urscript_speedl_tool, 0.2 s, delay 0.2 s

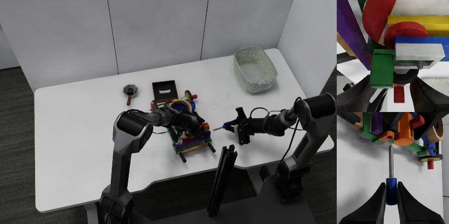R 240 1160 764, -67 62 40, -25 -70 66, 13. L 142 1149 751, 67 70 25, -36 1 93, 48. Camera 1231, 0 81 58, 100 0 0

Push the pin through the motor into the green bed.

speedl(in_tool([0.000, 0.000, 0.000, 0.00, 0.00, 0.00]), a=5) # right
rq_move(255) # right
speedl(in_tool([-0.002, -0.004, 0.001, 0.00, 0.00, 0.00]), a=5) # left
rq_move(244) # left
